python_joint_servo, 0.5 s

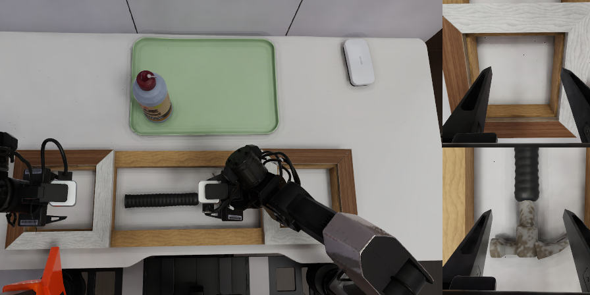R joints 45 103 -59 14 26 -38, 207 -17 66, -1 64 -77, 100 0 -1, 66. L joints 3 90 -75 74 -21 94, 201 280 131, -1 -35 -94, -100 0 0, 66. Camera 146 1 873, 21 -6 -98, -2 -100 6
right.servo_j([0.793, 1.791, -1.023, 0.239, 0.457, -0.663])
right.gripper.move(0.066)
left.servo_j([0.058, 1.571, -1.317, 1.294, -0.360, 1.645])
left.gripper.move(0.066)

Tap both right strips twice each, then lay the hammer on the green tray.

right.servo_j([0.831, 1.830, -1.034, 0.193, 0.436, -0.626])
left.servo_j([0.173, 1.594, -1.358, 1.355, -0.369, 1.759])
